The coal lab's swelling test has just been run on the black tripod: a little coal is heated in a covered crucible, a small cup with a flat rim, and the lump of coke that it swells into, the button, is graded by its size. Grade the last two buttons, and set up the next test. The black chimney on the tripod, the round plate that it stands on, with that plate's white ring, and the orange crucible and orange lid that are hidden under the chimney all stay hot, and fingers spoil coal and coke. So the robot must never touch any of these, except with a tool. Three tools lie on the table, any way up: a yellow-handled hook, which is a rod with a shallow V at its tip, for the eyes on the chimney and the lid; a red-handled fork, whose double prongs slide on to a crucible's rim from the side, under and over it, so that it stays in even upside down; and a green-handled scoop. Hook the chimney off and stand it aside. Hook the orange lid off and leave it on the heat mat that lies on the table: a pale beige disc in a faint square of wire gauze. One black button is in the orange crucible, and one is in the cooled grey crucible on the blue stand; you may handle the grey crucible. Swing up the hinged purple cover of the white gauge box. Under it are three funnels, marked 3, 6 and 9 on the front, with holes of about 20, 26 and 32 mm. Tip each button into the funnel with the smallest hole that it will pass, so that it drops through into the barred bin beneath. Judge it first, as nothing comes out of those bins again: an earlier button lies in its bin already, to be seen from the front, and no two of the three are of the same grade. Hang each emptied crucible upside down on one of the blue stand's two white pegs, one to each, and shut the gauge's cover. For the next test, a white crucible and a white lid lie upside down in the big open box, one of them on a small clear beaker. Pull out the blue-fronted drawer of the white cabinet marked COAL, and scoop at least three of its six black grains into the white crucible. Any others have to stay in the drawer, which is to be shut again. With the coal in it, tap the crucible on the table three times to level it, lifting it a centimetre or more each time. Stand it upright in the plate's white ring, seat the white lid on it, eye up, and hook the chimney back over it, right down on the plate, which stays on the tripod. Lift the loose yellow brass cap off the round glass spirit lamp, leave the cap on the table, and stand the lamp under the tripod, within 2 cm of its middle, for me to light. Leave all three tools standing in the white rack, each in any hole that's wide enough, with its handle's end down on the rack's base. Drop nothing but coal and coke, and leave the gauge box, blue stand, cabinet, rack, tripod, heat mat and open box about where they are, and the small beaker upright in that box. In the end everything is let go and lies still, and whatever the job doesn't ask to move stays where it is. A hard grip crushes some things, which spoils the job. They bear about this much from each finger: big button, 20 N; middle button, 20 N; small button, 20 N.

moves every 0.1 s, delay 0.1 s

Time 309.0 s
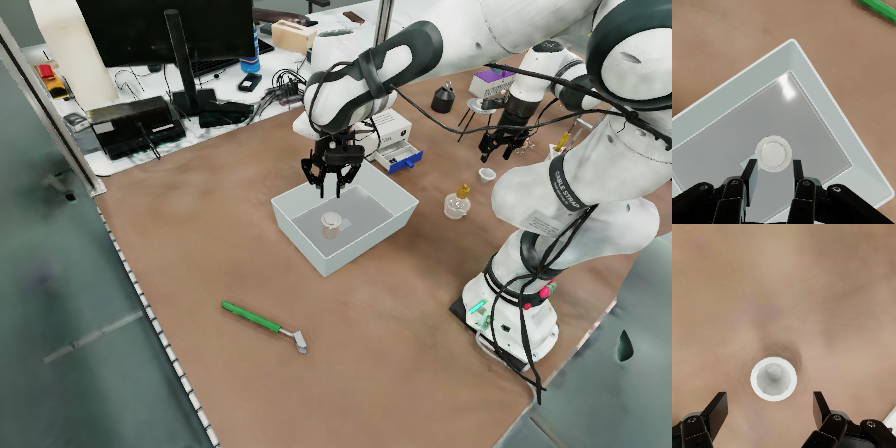C549 R637676475500600501596499527077e747566496 L504656402503599484401500486036e584527349

L475502469506482503500e502500494
L474502468505482503500
L473503466505482503500
L477499479504486503500
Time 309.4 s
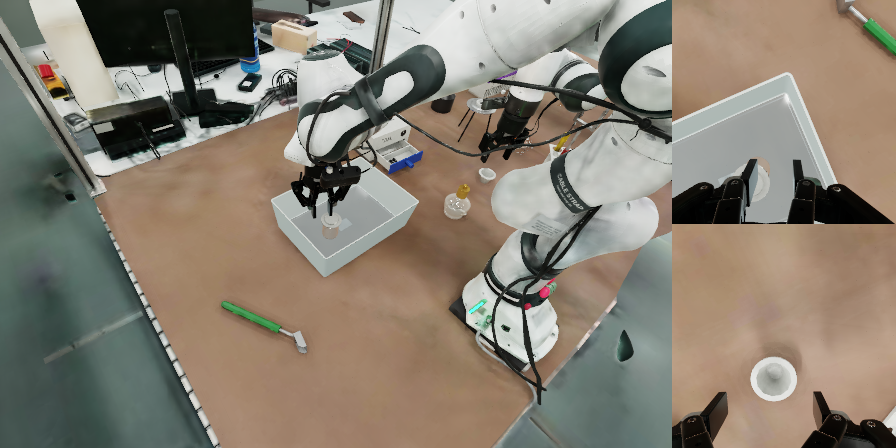C549 R637676475500600501596499527077e747566496 L501659391504599487404500471036e584528347

L476499477503486504500
L474499475502485504500
L471500469502482504500e498499515
L473497477501487504500e499499517
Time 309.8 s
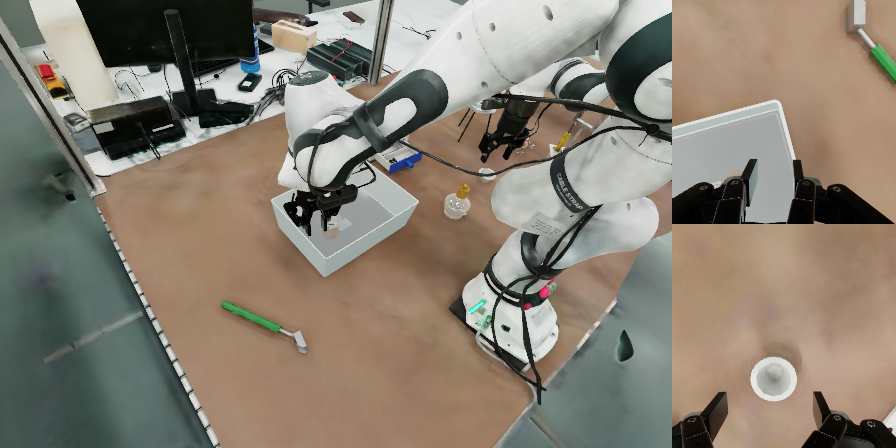C549 R637676475500600501596499527077e747566496 L498663382506599491410502457036e583528345

L471495476501486505500
L469494474500485506500
L465494467500483506500
L467491475500487505500
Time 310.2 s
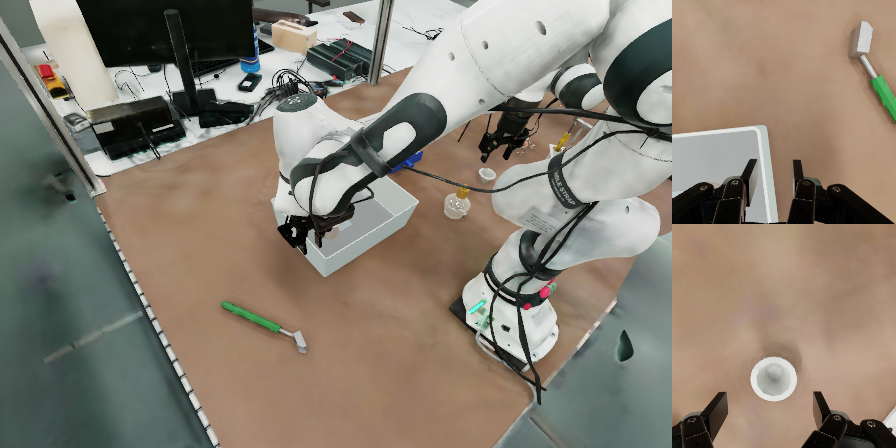C549 R637676475500600501596499527077e747566496 L496667372508599492417502444036e581529344

L465492473501487505500
L462494473502486506500e489507486
L459497468503484506500e486509481
L462495477504488505500
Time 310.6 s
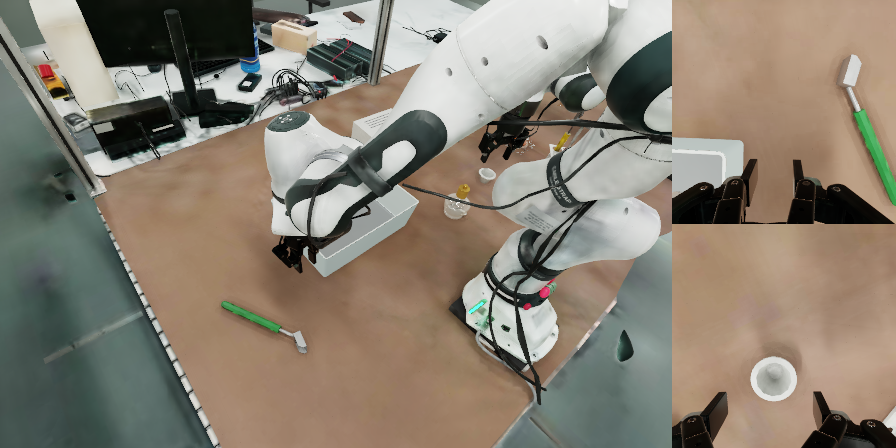C549 R637676475500600501596499527077e747566496 L493670362508599491426500433036e579530342

L461496475504488505500
L459496473504486505500
L456496468503485506500e484511482
L458494474503487506500e486509489
